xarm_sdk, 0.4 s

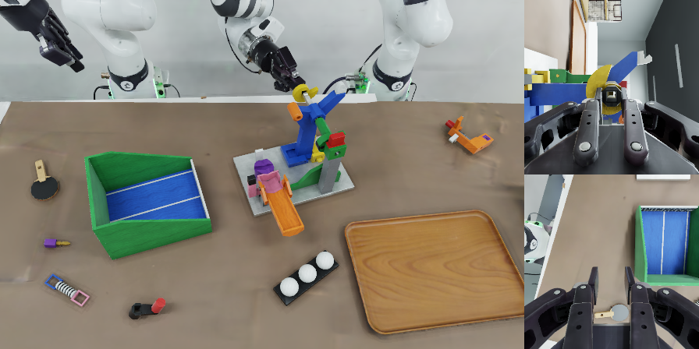R 350 -394 340, -10 32 -94, 95 30 0, 30. L 243 85 173, 83 55 -1, 0 1 100, 25. Camera 1030 -45 896, -58 3 -82, 2 100 2
right.set_servo_cartesian([350.1, -393.7, 339.7, -179.8, -19.6, 107.6])
right.set_gripper_position(294)
left.set_servo_cartesian([242.9, 84.9, 172.8, 90.3, 0.6, 123.5])
left.set_gripper_position(240)

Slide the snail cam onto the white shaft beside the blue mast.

right.set_servo_cartesian([350.1, -393.7, 339.7, -179.8, -19.6, 107.5])
right.set_gripper_position(291)
left.set_servo_cartesian([254.7, 87.8, 171.7, 90.2, 0.6, 123.1])
left.set_gripper_position(1)
